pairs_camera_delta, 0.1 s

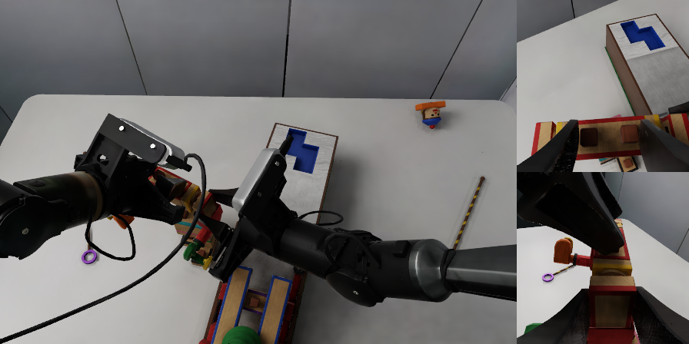R -68 50 538, -81 -25 53, 50 -77 40, 31. L -135 8 532, 40 -14 91, 86 39 -32, 45. Camera 665, 0 -58 -81

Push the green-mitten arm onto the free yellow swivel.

R: position x=-11 y=-10 z=-2 rotation rx=+1.1 ry=-1.2 rz=+0.6 grip=-13 | L: position x=+6 y=+3 z=-3 rotation rx=-0.6 ry=+1.2 rz=+0.2 grip=-14
